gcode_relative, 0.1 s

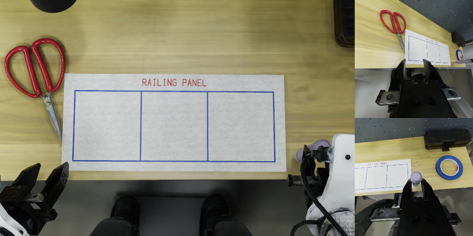R 216 -188 108, 72 1 -69, 0 -100 -2, 21. L 191 169 81, 70 -30 -65, 2 -90 44, 43. Camera 152 6 849, 15 -1 -99, 2 -100 1

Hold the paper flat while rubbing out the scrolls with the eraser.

T1 G91 G1 X8.7 Y-0.3 Z-2.3 A0.0 B1.4 C0.2 S0.0
T2 G91 G1 X0.0 Y0.0 Z0.0 A0.0 B0.0 C0.0 S43.9
